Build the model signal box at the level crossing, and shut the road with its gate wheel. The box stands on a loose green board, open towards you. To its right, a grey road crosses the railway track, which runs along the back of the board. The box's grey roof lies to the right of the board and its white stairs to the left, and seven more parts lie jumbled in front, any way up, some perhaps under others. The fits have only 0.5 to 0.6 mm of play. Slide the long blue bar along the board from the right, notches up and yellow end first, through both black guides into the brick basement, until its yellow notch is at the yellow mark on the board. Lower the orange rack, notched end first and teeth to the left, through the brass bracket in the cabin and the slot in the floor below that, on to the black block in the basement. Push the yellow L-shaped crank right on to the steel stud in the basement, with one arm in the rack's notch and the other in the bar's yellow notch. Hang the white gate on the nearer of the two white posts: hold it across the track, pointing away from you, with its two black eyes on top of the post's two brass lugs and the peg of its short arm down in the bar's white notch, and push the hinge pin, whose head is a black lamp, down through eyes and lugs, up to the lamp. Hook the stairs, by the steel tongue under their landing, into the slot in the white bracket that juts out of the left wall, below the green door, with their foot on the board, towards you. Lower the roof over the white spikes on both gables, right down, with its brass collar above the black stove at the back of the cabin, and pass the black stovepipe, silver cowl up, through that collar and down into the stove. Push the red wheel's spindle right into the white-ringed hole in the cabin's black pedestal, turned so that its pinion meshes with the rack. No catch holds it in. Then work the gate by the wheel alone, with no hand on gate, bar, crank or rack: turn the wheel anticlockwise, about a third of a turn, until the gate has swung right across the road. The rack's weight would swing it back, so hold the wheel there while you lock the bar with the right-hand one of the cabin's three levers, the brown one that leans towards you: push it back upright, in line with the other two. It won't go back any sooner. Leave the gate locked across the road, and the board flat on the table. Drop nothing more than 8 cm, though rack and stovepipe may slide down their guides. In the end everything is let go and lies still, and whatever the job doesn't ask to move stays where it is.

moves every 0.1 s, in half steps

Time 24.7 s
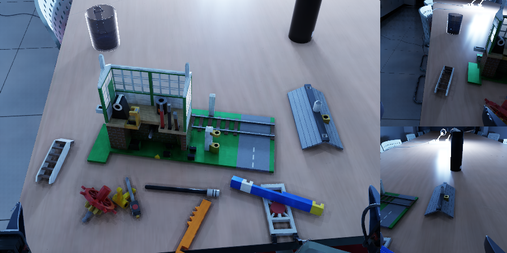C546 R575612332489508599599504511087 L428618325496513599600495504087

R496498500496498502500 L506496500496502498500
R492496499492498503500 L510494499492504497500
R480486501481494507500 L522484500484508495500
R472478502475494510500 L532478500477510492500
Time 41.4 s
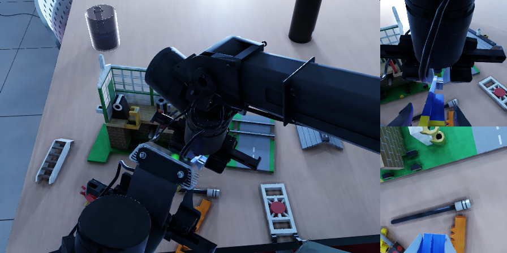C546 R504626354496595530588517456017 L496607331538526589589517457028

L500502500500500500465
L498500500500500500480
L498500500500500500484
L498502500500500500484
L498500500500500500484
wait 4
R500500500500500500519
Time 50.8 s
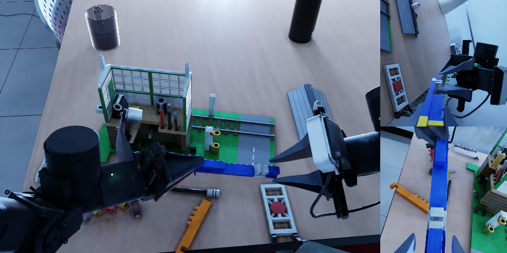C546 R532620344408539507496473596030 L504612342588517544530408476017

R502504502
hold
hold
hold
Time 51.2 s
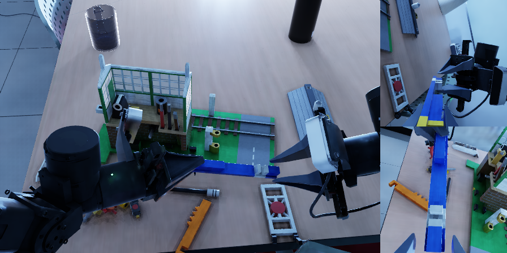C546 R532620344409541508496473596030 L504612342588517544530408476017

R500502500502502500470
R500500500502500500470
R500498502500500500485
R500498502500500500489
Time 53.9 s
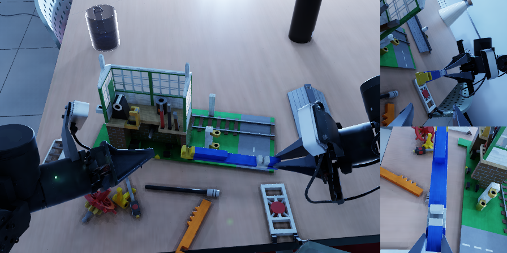C546 R535626353413548510501482598012 L484610344585515551540419457034

R529544544481516481490 L469502516527500514500
R531546540481516481490 L467502516527500516500
R533550545480516478490 L460502519531498518500
R529542536483514481490 L469500518525498514500
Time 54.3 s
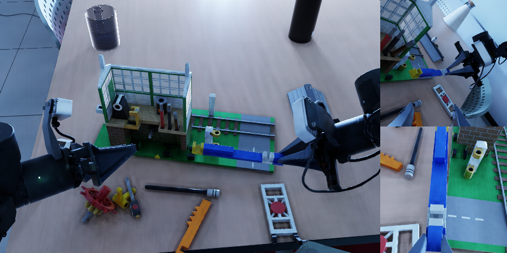C546 R540634362420558511509493599012 L477611347582514555549433444034

R524540528487512485490 L467500516527498516500
R520542530489510487490 L457498519533498520500
R512542525493508489490 L446498522538496525500
R505532518495506492490 L446500520538496525500
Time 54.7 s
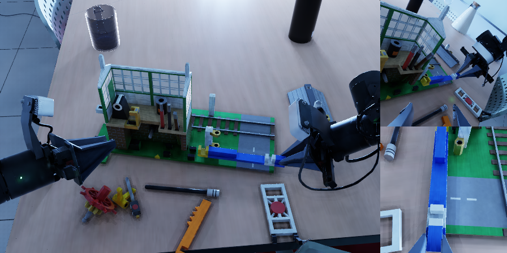C546 R542642367424564511514500599012 L467611351579513560559454433034

R501520514 L447500516538496527500
R501514510 L447500514538496527500
R504508506 L449500510534496527500
R506504506 L457500509530498522500
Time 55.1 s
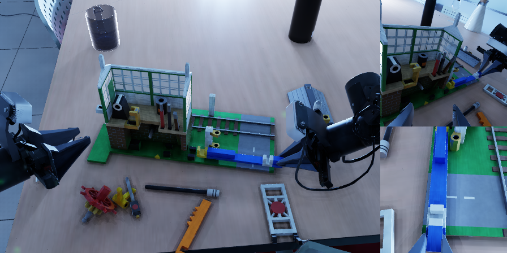C546 R542644369425565511515501599012 L456611354574511566567480428034

R506504504 L468502506523498518500
R504504502 L474502504519498515500
R506506502 L478502502515498513500
R504504502 L480502503511500511500
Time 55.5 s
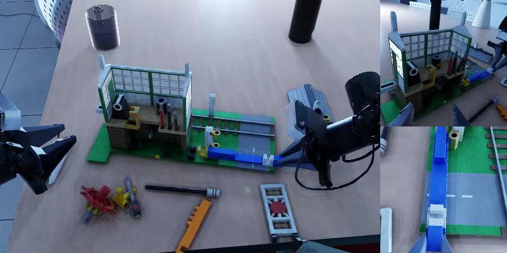C546 R542644369426566511515500599012 L451611355572510568569495428034

L484504501509500509500
L486504501508500507500
L486502501508500507500
L486502501509498509500
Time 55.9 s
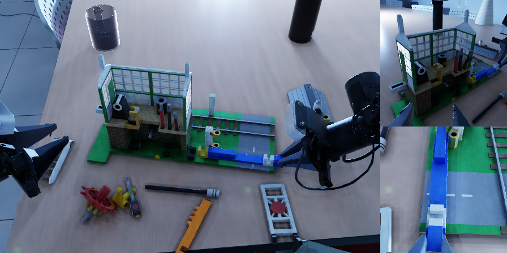C546 R542644369426566511515500599012 L448611355571509569570503428034

L490502501506500506500
L496502502
hold
hold
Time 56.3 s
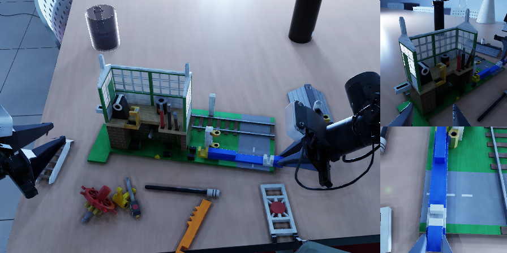C546 R542644369426566511515500599012 L447611355571509570569507428034

L500504500
L500504500
hold
hold
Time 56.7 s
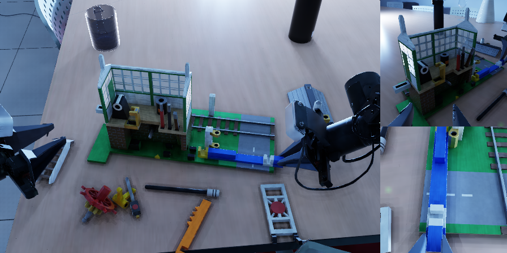C546 R542644369426566511515500599012 L447611355571509570569506428034

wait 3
R498500500
R498502500
R496504500
R494504500
R494502502
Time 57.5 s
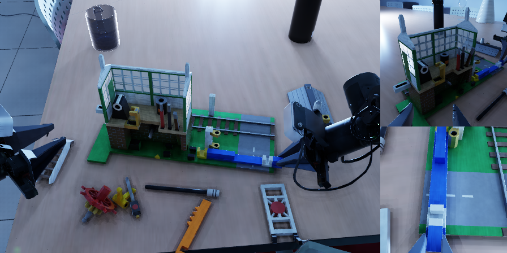C546 R542645369426566512516500599012 L447611355571510569569506428034

R490502501
R488500501
R486500503
R486498503
